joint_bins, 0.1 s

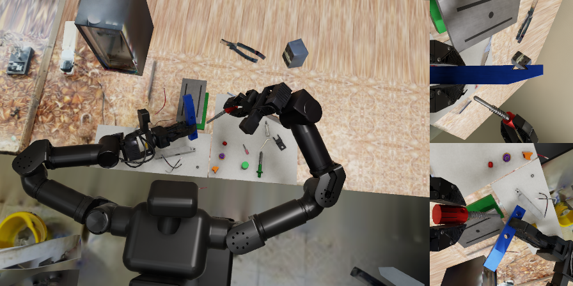R joints -106 -61 78 -94 -28 -26 83, 451 -145 287, 12 58 -81, 40 71 57, 29. L joints 71 108 64 -147 124 -7 20, 399 -2 189, 54 -78 -31, -53 -60 60, 26. Camera -20 -146 1445, 28 3 -96, 13 -99 0

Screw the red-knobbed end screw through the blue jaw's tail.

126 130 127 128 130 124 128 0 132 129 127 125 126 118 133 0
